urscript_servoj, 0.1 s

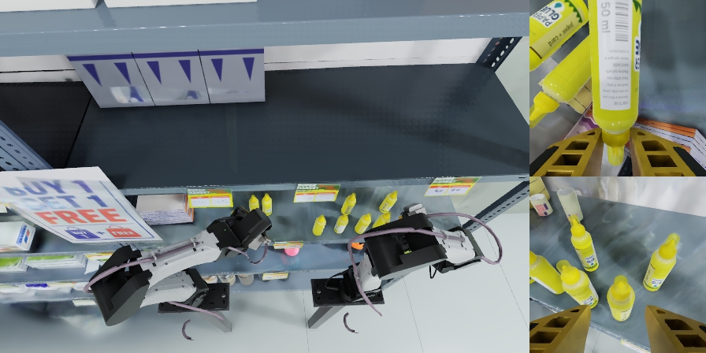R joints -81 85 46 -71 -58 -111, 166 -379 124, 81 30 -50, 34 -94 -2, 43. L joints -56 64 31 -30 -39 83, 221 95 96, 73 6 -68, -55 65 -53, 19. Camera -183 16 984, 52 -1 -85, -4 -100 -1
servoj([-1.4170, 1.4808, 0.8064, -1.2313, -1.0039, -1.9333]) # right
rq_move(139) # right
servoj([-0.9792, 1.1150, 0.5394, -0.5187, -0.6830, 1.4506]) # left
rq_move(203) # left

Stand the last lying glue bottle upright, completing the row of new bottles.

rq_move(138) # right
servoj([-1.1132, 1.2882, 0.6817, -0.6057, -0.8579, 1.3624]) # left
rq_move(238) # left
